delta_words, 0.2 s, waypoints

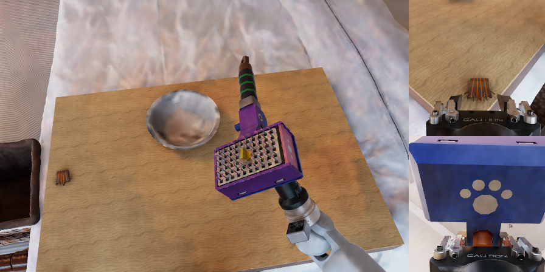R 106 585 375, -52 -64 56, 80 -60 6, 42. L -379 888 97, 54 61 58, 74 0 -68, 57. Camera 977, 0 85 53, 100 0 0

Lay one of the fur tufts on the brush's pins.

R right 0 tipaway 0 close 13 L right 1 away 2 tipaway 0 close 1
